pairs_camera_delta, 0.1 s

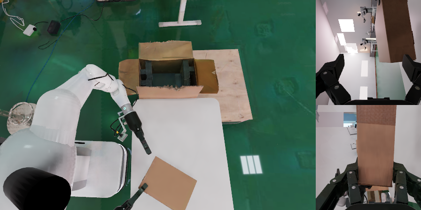R -63 406 869, 69 -64 34, -8 40 91, 46. L -41 249 876, 47 84 -27, -1 31 95, 94. Camera 1122, 0 -31 -95

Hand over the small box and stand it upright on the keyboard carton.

R: position x=+29 y=-31 z=-26 rotation rx=+4.4 ry=+1.6 rz=-5.8 grip=-44 | L: position x=+0 y=+0 z=+0 grip=+1
